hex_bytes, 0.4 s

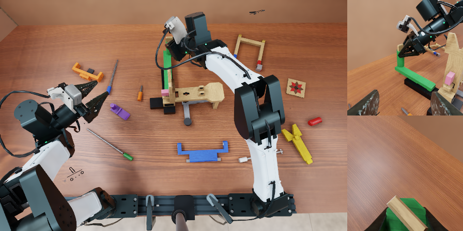R -14 688 513, -58 62 54, 67 -1 74, 30. L -222 583 273, 70 6 71, 71 2 -70, 50. Camera 787, 0 95 31, 100 0 0

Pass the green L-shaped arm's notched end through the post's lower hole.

7F47FB80B8038027F8CDA800800800800800800790
